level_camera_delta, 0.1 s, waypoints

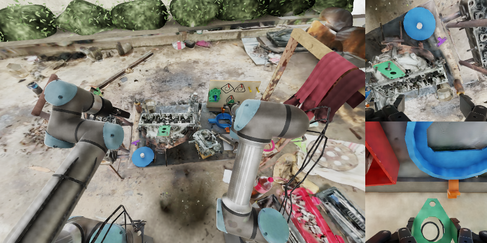R 341 826 831, 6 57 82, -100 0 7, 56. L -301 548 500, 18 85 50, -94 0 34, 82. Camera 924, -1 77 63, 100 2 0

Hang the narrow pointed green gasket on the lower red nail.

R501501505498500500460 L500500500499500500500
